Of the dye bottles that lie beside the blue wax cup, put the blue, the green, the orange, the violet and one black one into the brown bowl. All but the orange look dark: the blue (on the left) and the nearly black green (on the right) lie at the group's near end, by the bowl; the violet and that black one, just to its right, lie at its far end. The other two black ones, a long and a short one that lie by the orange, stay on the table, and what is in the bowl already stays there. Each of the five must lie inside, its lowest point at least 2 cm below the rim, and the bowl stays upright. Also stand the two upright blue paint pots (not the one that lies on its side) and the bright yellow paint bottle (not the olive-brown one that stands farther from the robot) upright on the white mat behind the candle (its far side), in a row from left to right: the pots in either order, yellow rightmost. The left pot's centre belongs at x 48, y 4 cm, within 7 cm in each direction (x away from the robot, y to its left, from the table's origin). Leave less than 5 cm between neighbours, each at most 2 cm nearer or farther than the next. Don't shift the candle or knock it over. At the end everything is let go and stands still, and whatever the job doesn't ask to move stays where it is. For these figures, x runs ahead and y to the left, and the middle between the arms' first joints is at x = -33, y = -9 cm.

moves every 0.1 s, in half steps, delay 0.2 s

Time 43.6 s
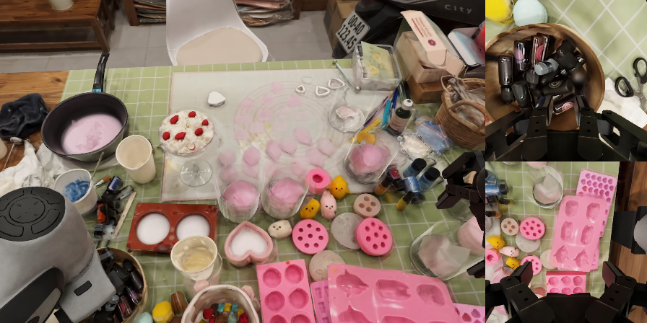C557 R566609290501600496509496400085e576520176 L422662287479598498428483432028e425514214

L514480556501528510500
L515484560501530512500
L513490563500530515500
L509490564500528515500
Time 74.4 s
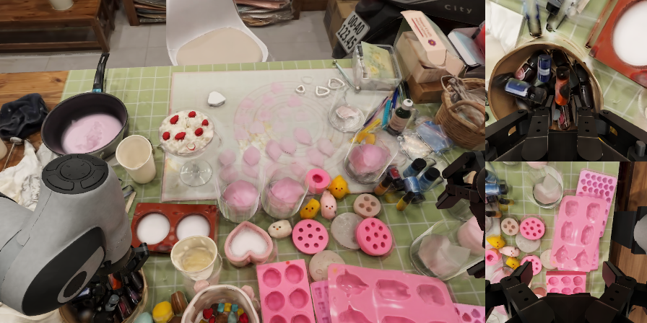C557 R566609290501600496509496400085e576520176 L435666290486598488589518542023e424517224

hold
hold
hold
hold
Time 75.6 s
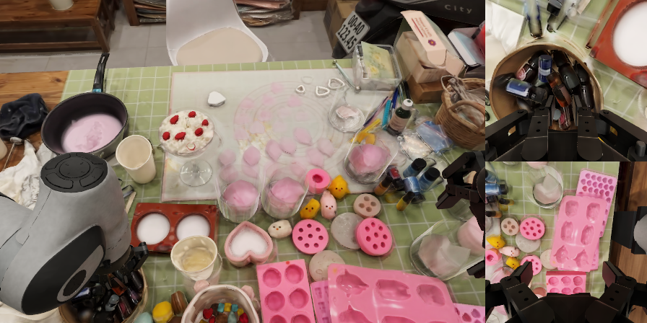C557 R566609291501600496508496400082e576520177 L434666290486598487589518542023e425516221

R522522542505512505475 L501446498
R526526547505512505484 L498434499503500497500
R523526545504512505493 L495432497505500496500
R515518533503510503500 L493450496
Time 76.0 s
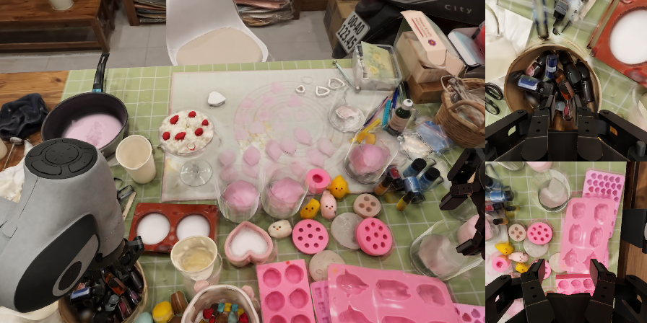C557 R570613298498600499501499400048e576518182 L434655291486598489589517542023e427514212

R515516531503510503500 L493450496503502495500
R518518534503510503500 L492444500504500491500
R520520536503510503500 L485440500506500492500
R521522538501510504500 L489438497505500495500
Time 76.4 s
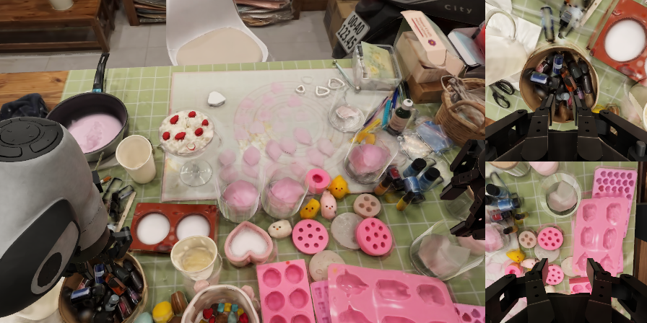C557 R574617305496600502493501400048e575515191 L432643291490599492590512543023e429513199

R517520537504510505500 L491442498506500492500
R518518536504508505500 L487442499504500493500
R523524539504508505500 L487438497504500493500
R524528543504510505500 L491438498504500493500
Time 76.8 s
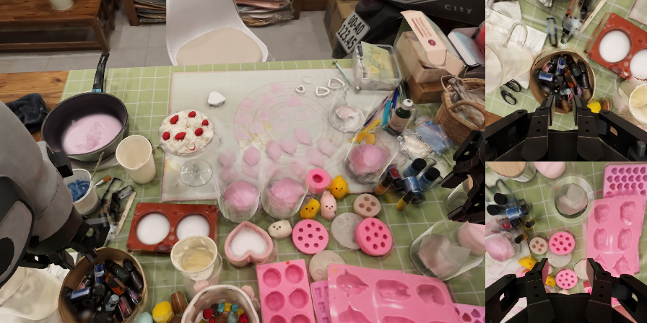C557 R578622312493600504486503401048e576514200 L429630290495600497590506543023e430514186

R519520532501506504500 L492454500505500495500
R519522532501506502500 L493474498
R524524541503508503500 L498484501501500498500
R535538551503510503500 L499486502
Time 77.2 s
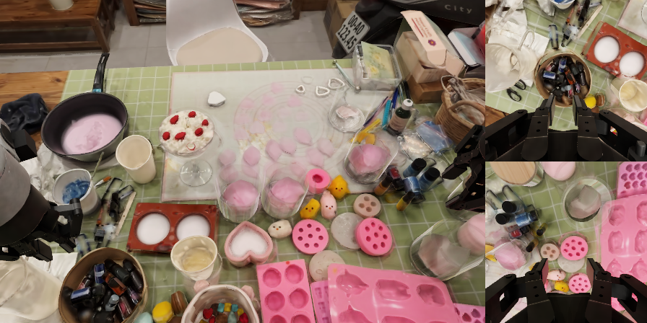C557 R583626319491599505480503402048e576513211 L428620290499600499590501543023e430516178

R535540551501508504500 L498492499
R529532550504508505500
R530530550504508505500
R536538546504512507500
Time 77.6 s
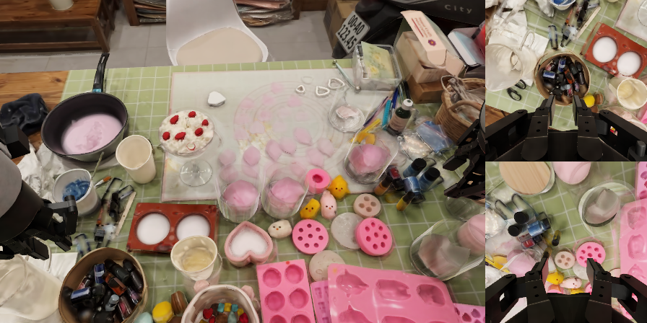C557 R589633329488599508472505404048e577514223 L427618290500600500590500543023e430516176

R535540544502516508500
R536540540505520511500
R537542535506524513500
R536540532506524513500
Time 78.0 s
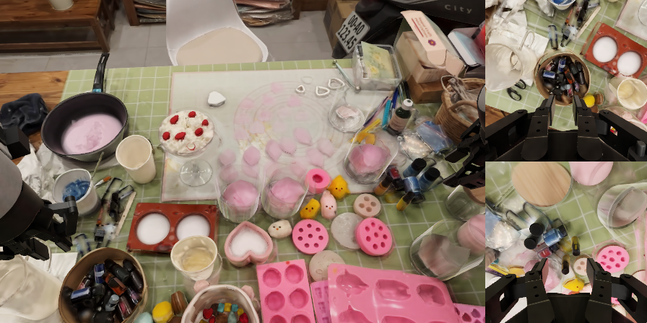C557 R597642338484598512460505408048e579517235 L427618290500600500590500543023e430516176

R530534527503520512500
R521524523503516510500
R517520518502512508500
R514518515502510506500
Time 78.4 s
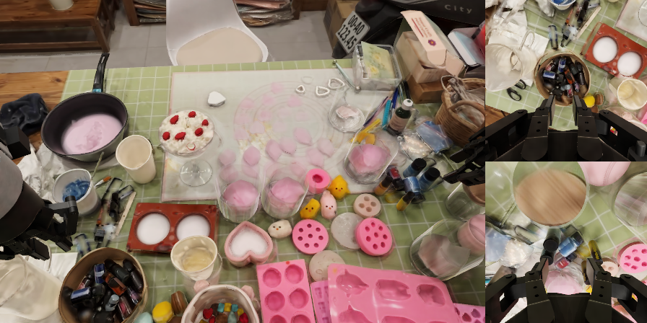C557 R604649343478596517446503416048e581521244 L427618290500600500590500543023e430516177

R512516513502508506500
R510512512501506504500
R509510510503506503500
R507508509
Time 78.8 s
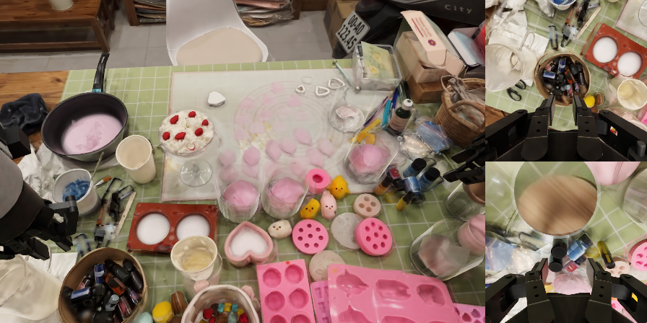C557 R607652345475595519440501420048e582523249 L427618290500600500590500543023e430516177

R506510507501504504500
R508510508501506504500
R508508508501506504500
R504504505
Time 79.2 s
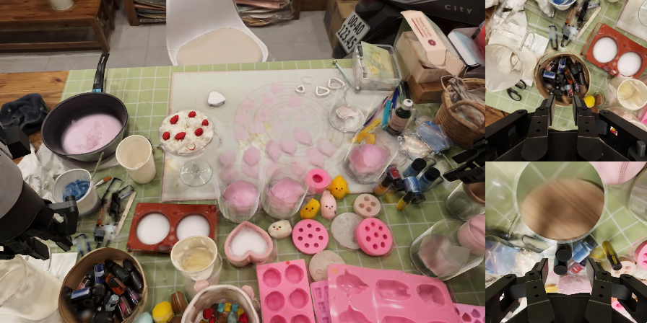C557 R608654347474594521437500422048e583524250 L427618290500600500590500543023e430516177

hold
hold
hold
hold
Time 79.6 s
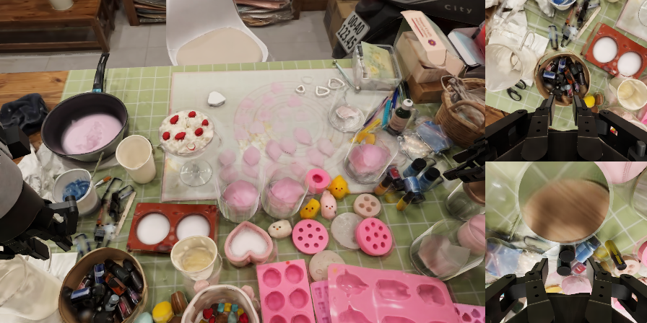C557 R608654347474594522436500423048e583524251 L427618290500600500590500543023e430516177

R499508502
R497516503
R492532508
R491540511
R494528508
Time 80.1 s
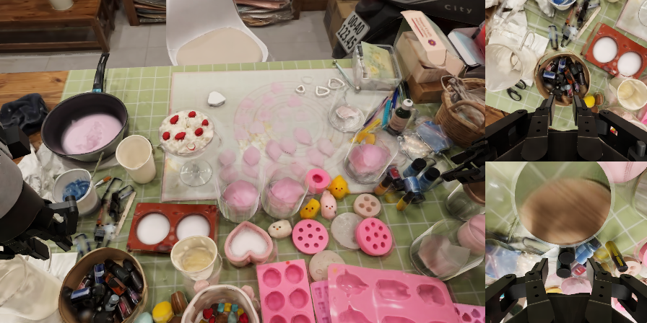C557 R607658348473594522436500423048e583526253 L427618290500600500590500543023e430516177

R495520505
R493516506
R494524508
R496522507
